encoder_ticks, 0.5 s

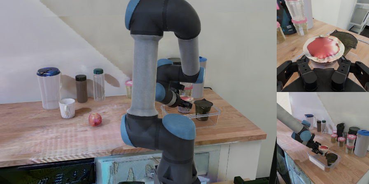R joints -208 -79 127 -15 109 192, 455 -182 93, 55 -66 -51, -77 -64 0, 69. Camera -929 338 710, 92 -19 -35, -20 -98 0
-320,1145,3491,1876,3287,4230,69

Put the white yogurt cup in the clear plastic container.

-325,1193,3476,1895,3275,4242,30
